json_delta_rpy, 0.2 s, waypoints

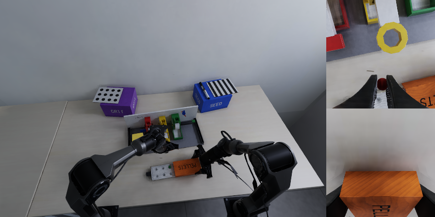R 207 -141 16, -5 50 -86, -100 -10 0, 72. L 272 23 103, 23 -11 -97, -13 -99 9, 12. Camera -77 17 874, 62 -1 -79, -6 -100 -3

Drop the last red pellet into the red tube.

{"right": {"position": {"x": 4.3, "y": -0.6, "z": 0.3}, "rotation": {"roll": -0.3, "pitch": 0.0, "yaw": -2.4}, "grip": 0.43}, "left": {"position": {"x": 98.4, "y": 51.5, "z": 50.3}, "rotation": {"roll": 0.7, "pitch": -11.5, "yaw": -13.9}, "grip": 0.08}}
